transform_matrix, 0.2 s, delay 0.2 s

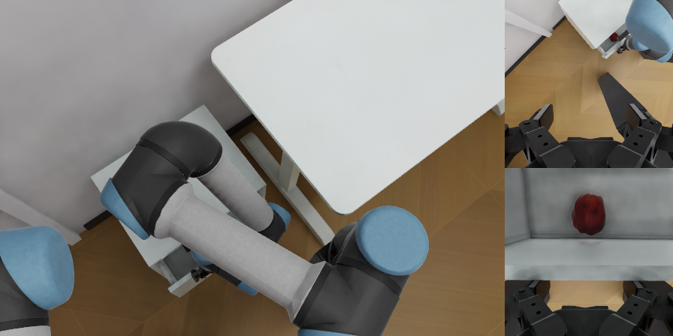R 238 -6 -334, -1 0 -100, 0 -100 0, 85. L 324 253 397, -3 -1 -100, -65 -76 2, 85. Camera 14 25 1074, 27 -20 -94, -59 -81 0
right matrix: 1.000 0.003 -0.010 0.238 0.003 -1.000 -0.003 -0.006 -0.010 0.003 -1.000 -0.334; gripper: 0.085
left matrix: 0.755 -0.654 -0.032 0.324 -0.655 -0.756 -0.005 0.253 -0.021 0.025 -0.999 0.397; gripper: 0.085

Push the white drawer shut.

right matrix: 1.000 0.004 -0.006 0.272 0.004 -1.000 -0.003 -0.006 -0.006 0.003 -1.000 -0.336
